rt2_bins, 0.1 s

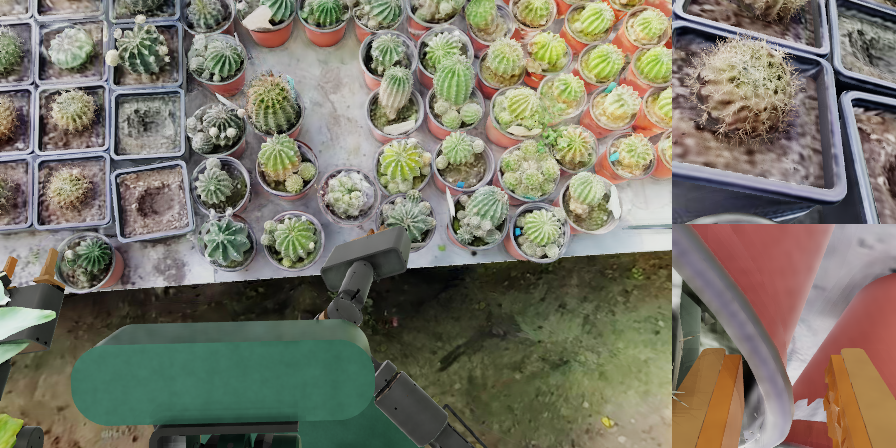R 403 -140 98, 56 -25 -79, -19 89 -42, 15. L 345 424 241, 92 -1 -38, 10 -95 28, 72. Camera 222 -56 1101, 19 -1 -98, -2 -100 0

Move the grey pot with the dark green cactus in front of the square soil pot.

0 130 127 126 128 128 128 204 128 128 128 128 128 128 0
